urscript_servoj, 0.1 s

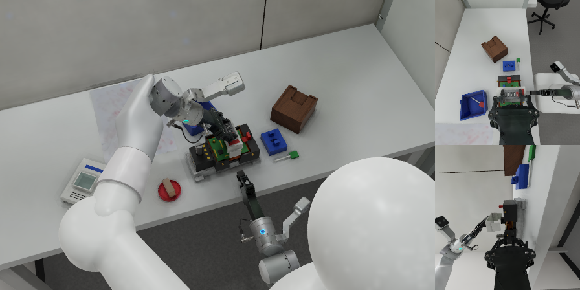R joints 1 6 -55 -86 107 -52 15, 455 14 58, 100 4 0, 0 0 -100, 11. L joints -86 23 93 -55 -47 21 -62, 552 22 154, 4 -64 -77, -100 -7 1, 42. Camera -76 235 1119, 51 -15 -84, -28 -96 0
servoj([0.0202, 0.0977, -0.9546, -1.4983, 1.8642, -0.9124, 0.2558]) # right
rq_move(216) # right
servoj([-1.5013, 0.4005, 1.6187, -0.9542, -0.8208, 0.3746, -1.0906]) # left
rq_move(104) # left

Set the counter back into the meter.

rq_move(214) # right
servoj([-1.4929, 0.3983, 1.6190, -0.9470, -0.8188, 0.3646, -1.0829]) # left
rq_move(255) # left
